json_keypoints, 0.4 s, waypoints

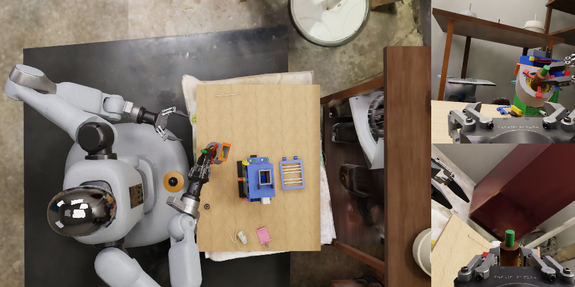R 349 108 215, 42 86 -27, 67 -9 74, 28. L 279 214 168, 92 -40 6, -40 -90 16, 93. Camera 343 132 1992, 2 1 -100, 99 -12 2
{"right": {"points": [298.7, 4.6, 248.2, 333.2, 110.6, 197.6, 365.6, 106.1, 233.3]}, "left": {"points": [169.0, 261.5, 161.0, 256.2, 162.7, 177.0, 301.6, 265.1, 159.1]}}

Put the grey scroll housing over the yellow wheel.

{"right": {"points": [323.0, -48.9, 244.7, 366.3, 57.4, 208.2, 375.5, 57.9, 226.0]}, "left": {"points": [168.4, 261.8, 158.0, 255.7, 162.9, 172.3, 301.0, 265.4, 154.2]}}
